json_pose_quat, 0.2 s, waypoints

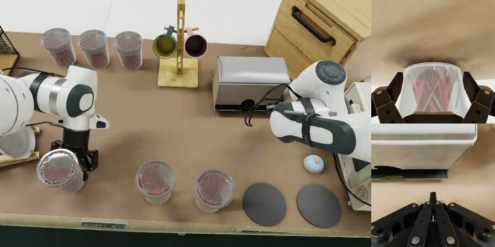R 547 -320 70, 30 1 -95, 4 -100 0, 0. L 308 344 15, -68 15 -72, -23 -97 1, 86. Camera 2 6 857, 53 -1 -85, 3 -100 4
{"right": {"position": [0.547, -0.320, 0.070], "rotation": [0.004, -0.988, -0.020, -0.153], "gripper": 0.000}, "left": {"position": [0.308, 0.344, 0.015], "rotation": [0.037, -0.922, 0.108, 0.371], "gripper": 0.086}}

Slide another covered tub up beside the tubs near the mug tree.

{"right": {"position": [0.547, -0.320, 0.069]}, "left": {"position": [0.351, 0.344, 0.012], "rotation": [0.076, -0.904, 0.188, 0.376], "gripper": 0.046}}
